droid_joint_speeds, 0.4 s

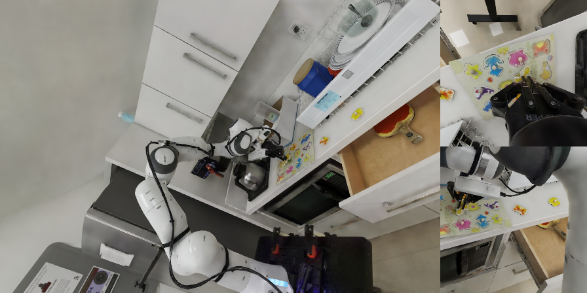R joints 14 33 -6 -115 22 146 -5, 588 114 49, -3 17 -98, 9 98 17, 11. Camera -26 -774 567, 49 86 -16, 31 -34 -89

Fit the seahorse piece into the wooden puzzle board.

[0.02, 0.05, 0.16, 0.07, -0.09, 0.02, -0.33, 1.00]
